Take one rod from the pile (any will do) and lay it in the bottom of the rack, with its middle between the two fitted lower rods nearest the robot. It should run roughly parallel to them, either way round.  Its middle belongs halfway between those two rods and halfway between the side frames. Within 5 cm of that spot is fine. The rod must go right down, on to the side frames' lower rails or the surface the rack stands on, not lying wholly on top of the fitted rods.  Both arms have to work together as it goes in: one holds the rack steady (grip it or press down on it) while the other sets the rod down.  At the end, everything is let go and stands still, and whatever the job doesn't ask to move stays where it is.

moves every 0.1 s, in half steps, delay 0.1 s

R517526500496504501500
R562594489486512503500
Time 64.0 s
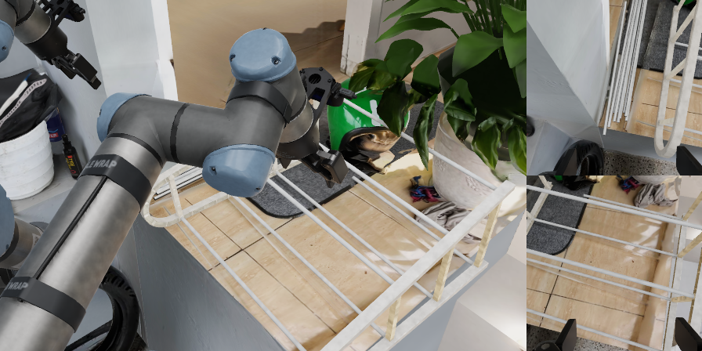C539 R520636418527588539580501441087 L399639508531588537579498438087

R620688460472526506500
R612678461474524506500
R642750413466532511500
R607696422474524510500
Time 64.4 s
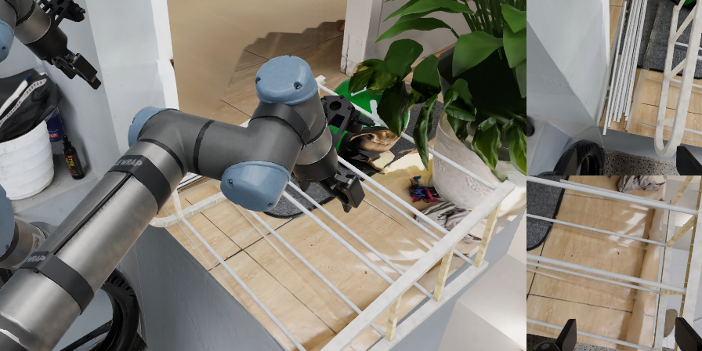C539 R530652416529591530576497435087 L399639508531588537579498438087

R615744374470530516500
R582688396477524513500
R576708364477526518500
R556680371480524516500
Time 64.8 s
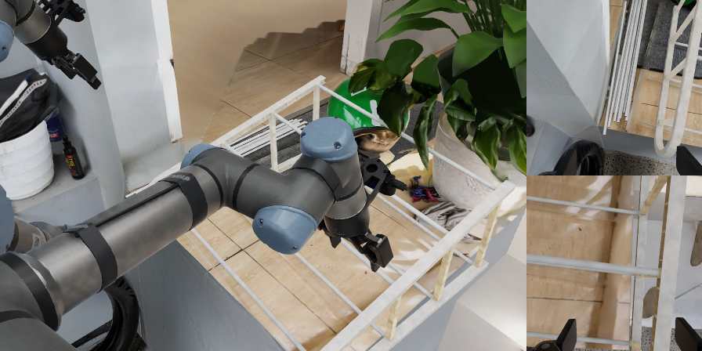C539 R545680402526596514567493426087 L399639508531588537579498438087

R538636399485518512500
R521590432490512508500
R511550462495506504500
R504526481
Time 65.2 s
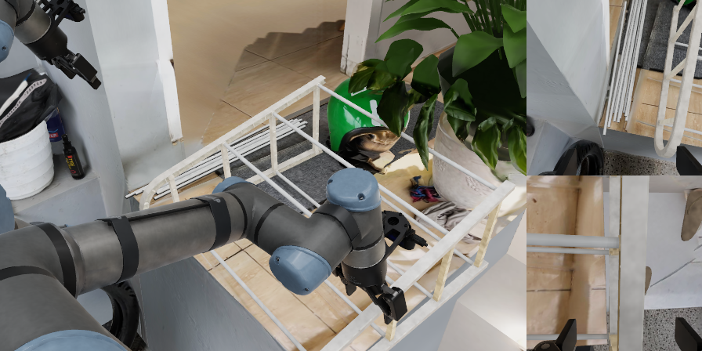C539 R549695392522597507562491422087 L399639508531588537579498438087

R501512491
R500506496
R499504498
hold
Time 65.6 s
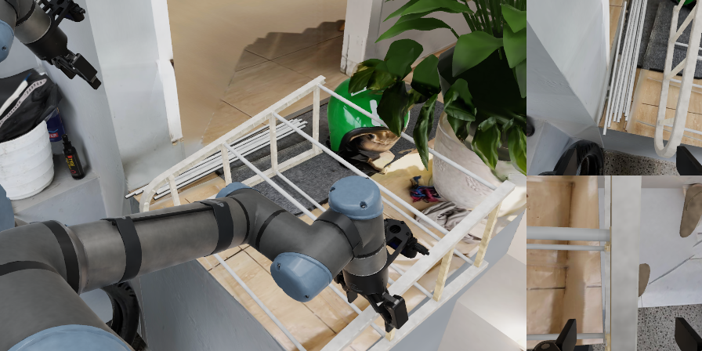C539 R549697390522597506562491422087 L399639508531588537579498438087

hold
R499502498500500500460 L500500500500500500460
R500502500500500500460 L500500500500500500460
R500502500500500500460 L500500500500500500460
hold
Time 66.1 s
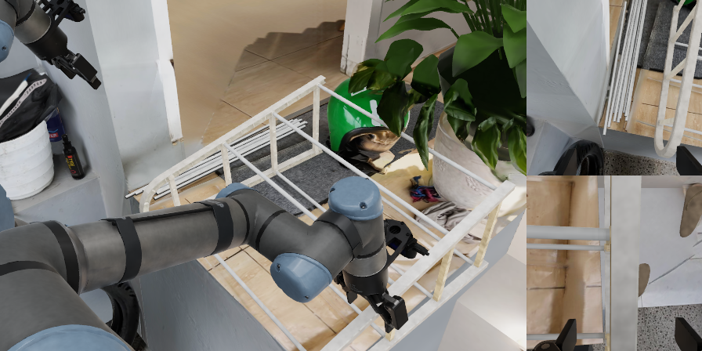C539 R549697390522597506562491422081 L399639508531588537579498438083

R500502500500500500460 L500500500500500500460
R500500500500500500460 L500500500500500500460
R500500500500500500460 L500500500500500500465
R500500500500500500460 L500500500500500500468
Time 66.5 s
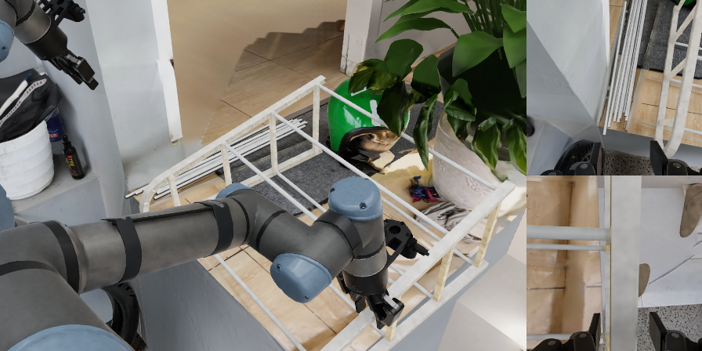C539 R549697390522597506562491422042 L399639508531588537579498438045

R500500500500500500463 L500500500500500500472
R499500498500500500477 L500500500500500500482
R499500498500500500483 L500500500500500500495
R499500498500500500483
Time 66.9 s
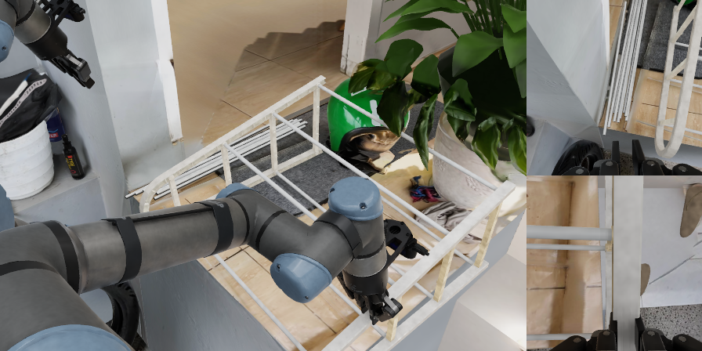C539 R549697390522597506562491422017 L399639508531588537579498438015

R499500498500500500483
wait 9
L502500499
L510502498497500503500
L525504497493502509500
L541506495491502514500
L561506496489502521500
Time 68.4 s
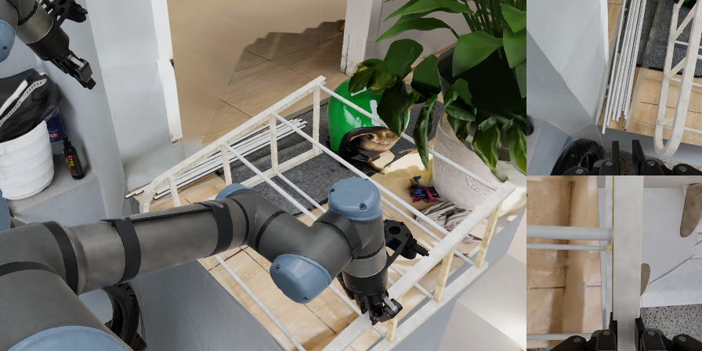C539 R549697390522597506562491422017 L400639507530589535579498438015

L580508495489502526500
L599506494493502531500
L619506493498502533500
L637502488504502533500
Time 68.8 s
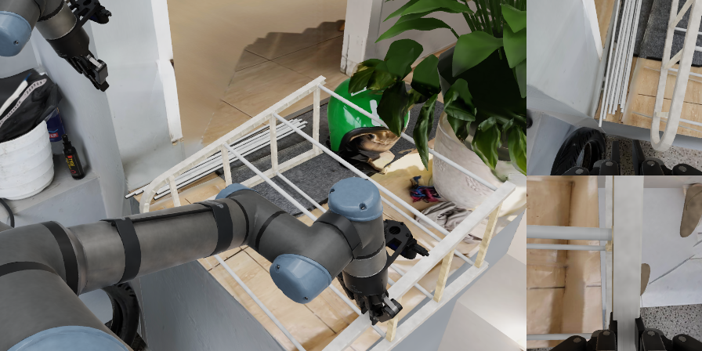C539 R549697390522597506562491422017 L409640506521593531578503437015

L652500482510504532500
L662496474517504528500
L662494465520504524500
L652492461522502519500
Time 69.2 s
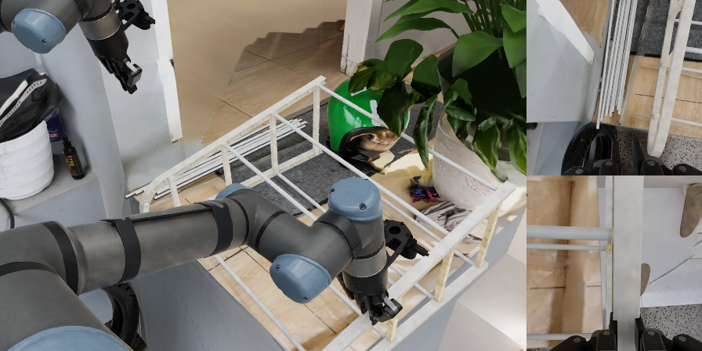C539 R549697390522597506562491422017 L426641505509594533576515436015

L633492462522502513500
L601492468518502508500
L569494478513502506500
L540496487508500503500
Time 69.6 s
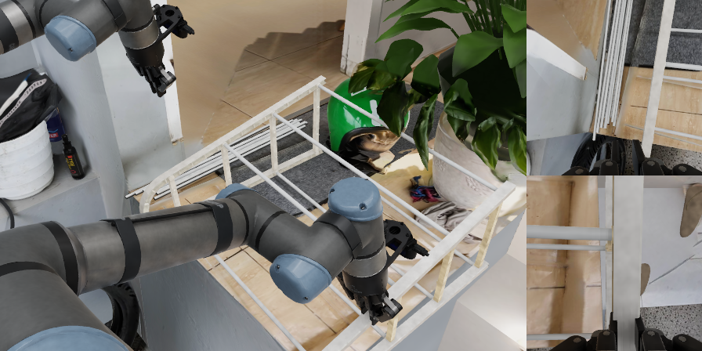C539 R549697390522597506562491422017 L442640500503591540574525437015

L521496494
L510498498
L506498500
hold
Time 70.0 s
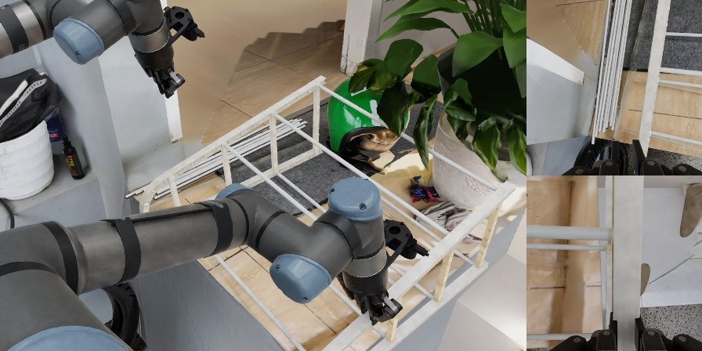C539 R549697390522597506562491422017 L445640499502590543573528438015

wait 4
L503498507
L514494525499500503500
L531490552500500504500
L549486588497498510500
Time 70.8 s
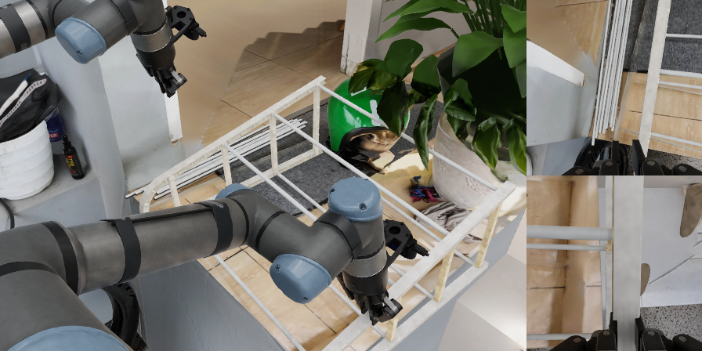C539 R549697390522597506562491422017 L446639500502590543573528438015

L569486623497498514500
L587494659496496517500
L603506690497496520500
L611526717496496523500
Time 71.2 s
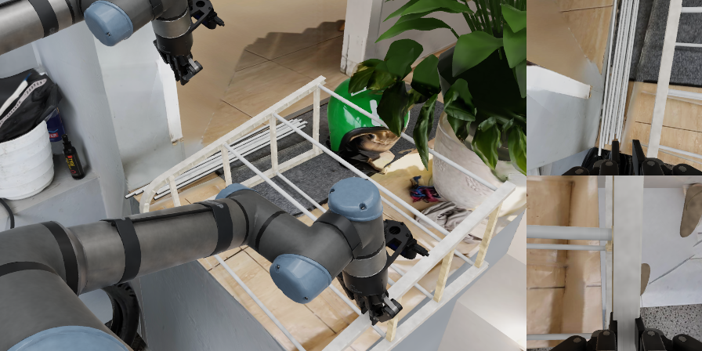C539 R549697390522597506562491422017 L454638513497591542572531438015

L616550734494496524500
L588546685496496519500
L585568688495496519500
L580588692495496519500
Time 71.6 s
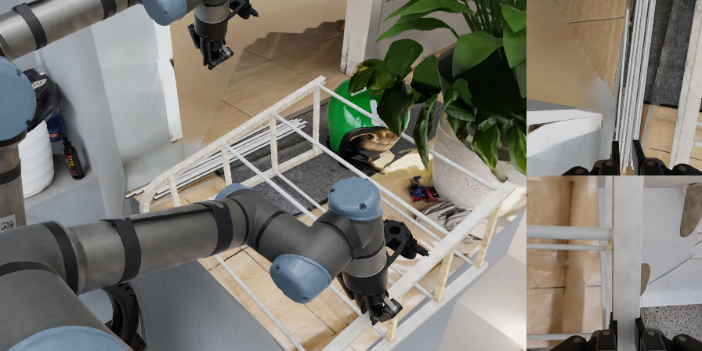C539 R549697390522597506562491422017 L468642541487591540570537439015

L578612703493496522500
L574634709494496524500
L553610660495498519500
L544618648494498517500
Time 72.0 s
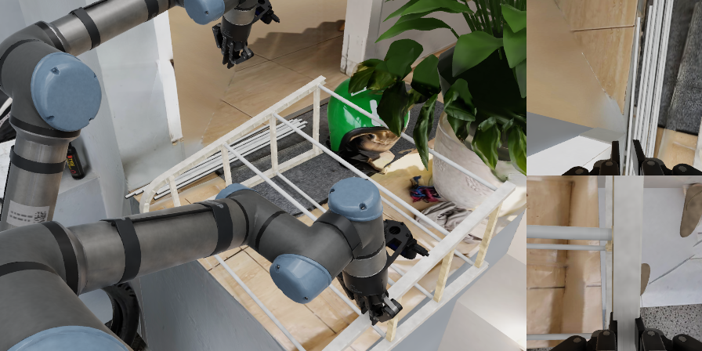C539 R549697390522597506562491422017 L477653562479590538568541440015

L534620633493498516500
L528620622495498515500
L521612605494498513500
L514590580495498510500
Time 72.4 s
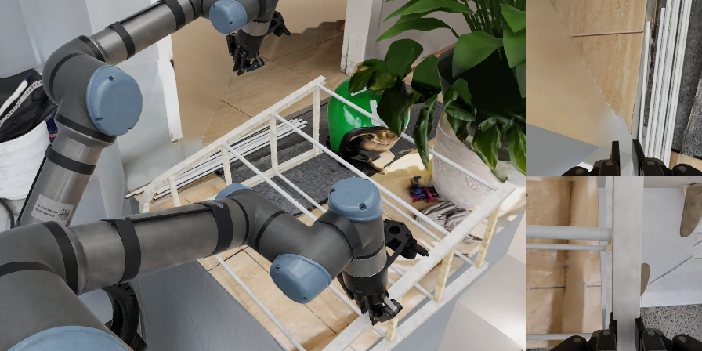C539 R549697390522597506562491422017 L482667578473589536566544439015

L507560553498498507500
L503536531
L500520517
L499510509
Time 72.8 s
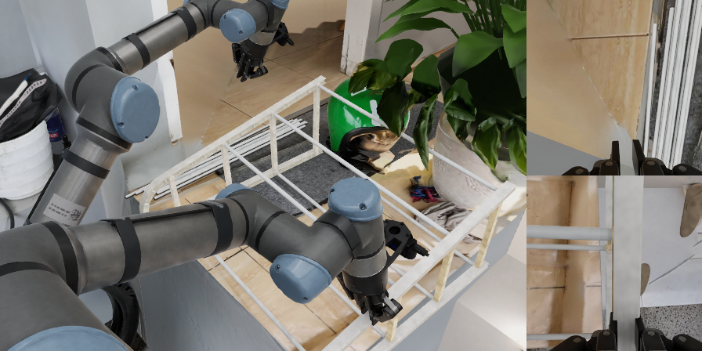C539 R549697390522597506562491422017 L483675586470589535565546439015

L498506505
L499504503
L498504501
L498502501
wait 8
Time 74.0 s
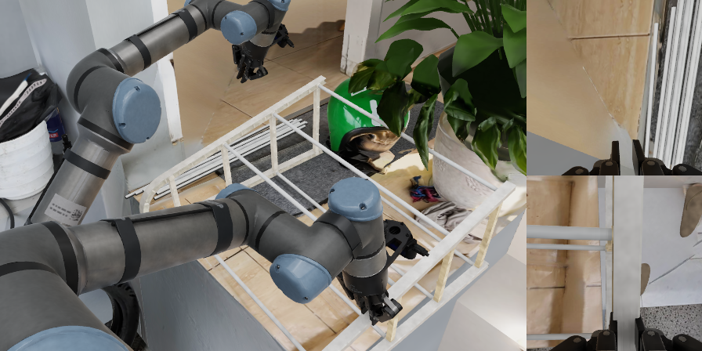C539 R549697390522597506562491422017 L483676586469589534565546439015

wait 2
L507532502495502498500
L523614500487506494500
L539720491474510489500
L535710491477510490500
L538774477469512486500
L526710477477510490500
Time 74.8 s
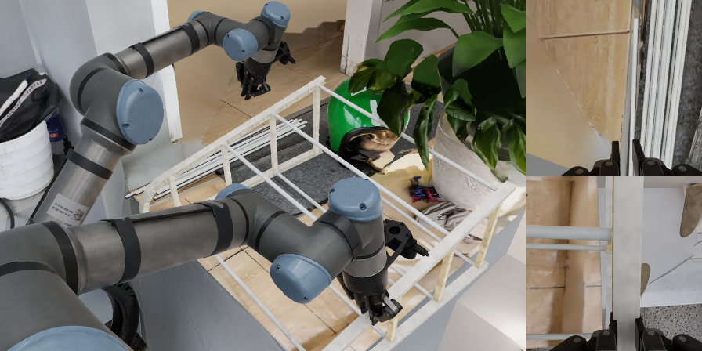C539 R549697390522597506562491422017 L487698586474593528564538433015

L523734465474510489500
L516706464477510490500
L512656470482506492500
L507606478490504495500
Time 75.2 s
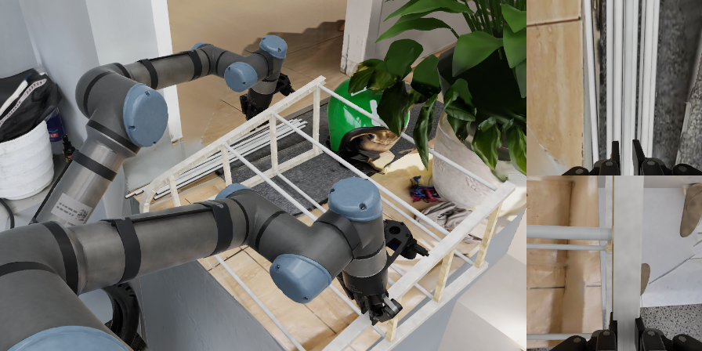C539 R549697390522597506562491422017 L490720583479596520563529428015

L504562488495502498500
L502534493
L500518496
L501512497
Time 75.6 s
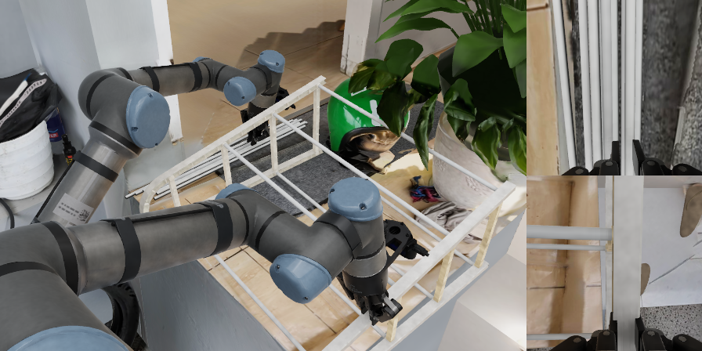C539 R549697390522597506562491422017 L490729581481597517563526427015

L499508498
L499506498
L499506498
L501506497
L502506499
L502504499
L502504499
L502504499
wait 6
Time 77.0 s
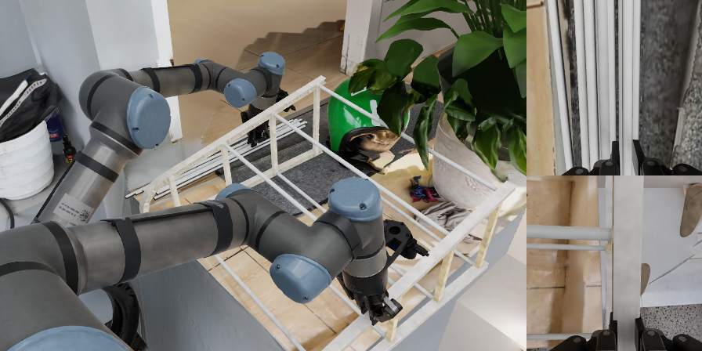C539 R549697390522597506562491422017 L490731581481597517563525426015

L498502501
L498504501499500498500
L499506503
L499508503499500496500
L499508503
L499508503499502496500
L499508503
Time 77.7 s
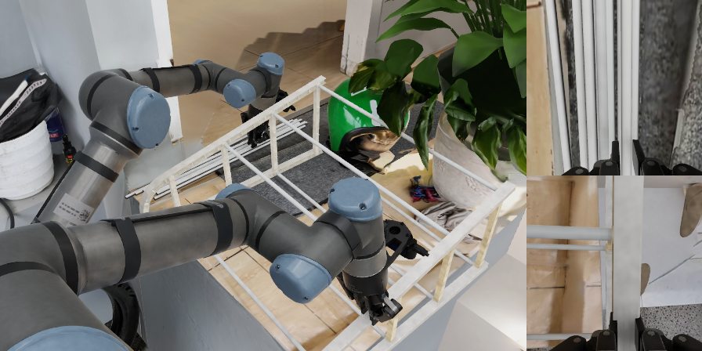C539 R549697390522597506562491422017 L491731581482597517563524426015

L499508503499502496500
L499506503
L499506503
L499506503
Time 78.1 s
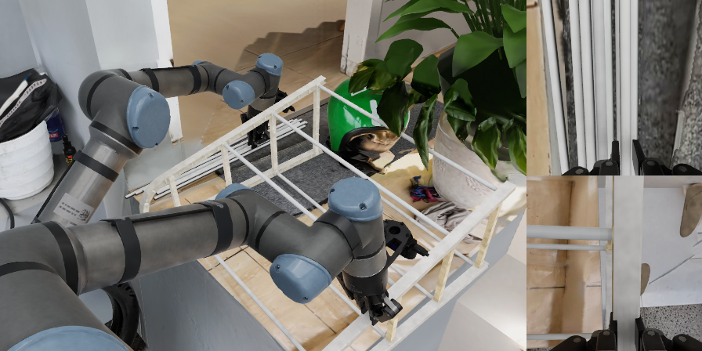C539 R549697390522597506562491422017 L491733581483597516563523426015

L499508503
L499508503
L496510501
L496510501
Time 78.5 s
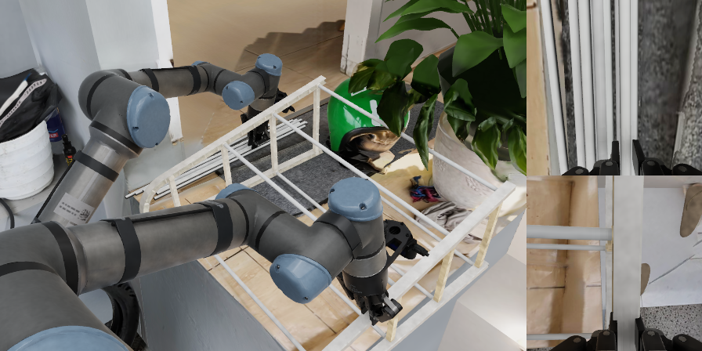C539 R549697390522597506562491422017 L491733581484597516563523425015

L496508501
L496508501
L498508501
L498508501
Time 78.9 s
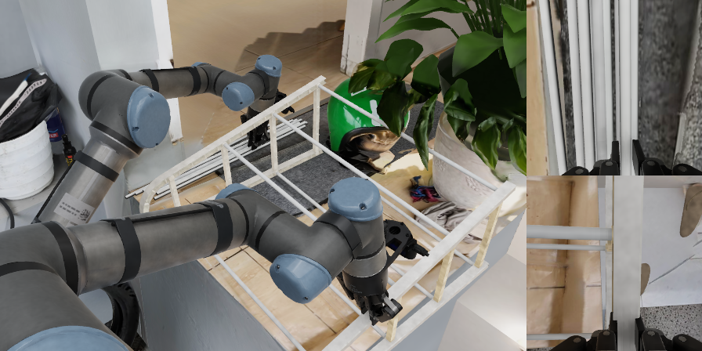C539 R549697390522597506562491422017 L491734581484597516563523425015

L498508501
L498508501
L498508501
L496508501
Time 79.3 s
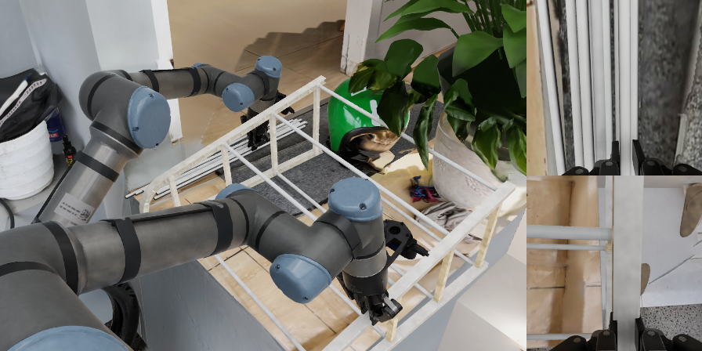C539 R549697390522597506562491422017 L491735581484597516563523425015

L496508501
L496506501
L500500500
hold
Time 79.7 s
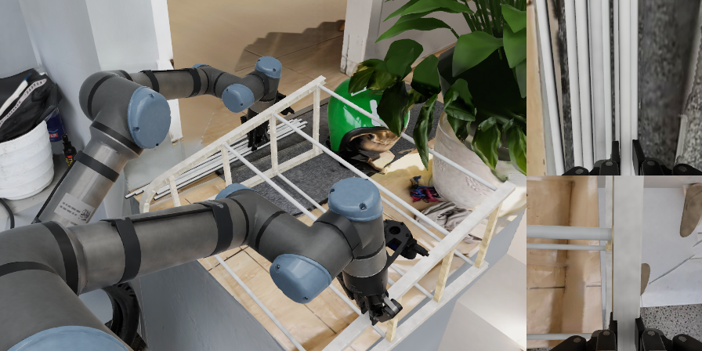C539 R549697390522597506562491422017 L491735581484597516563523425015

hold
hold
L500500500500500500485
L500500500500500500485
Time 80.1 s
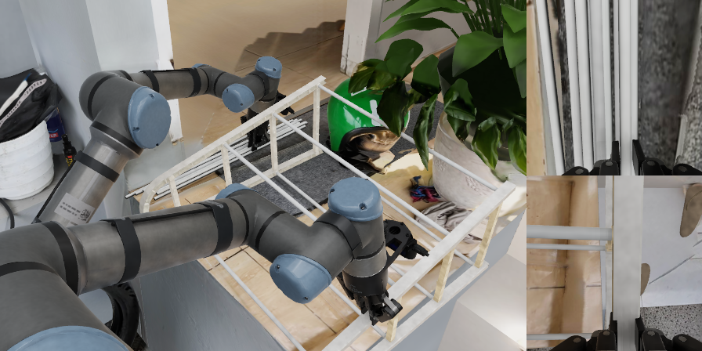C539 R549697390522597506562491422017 L491735581484597516563523425015

L500500500500500500485
hold
L500500500500500500492
L500500500500500500492
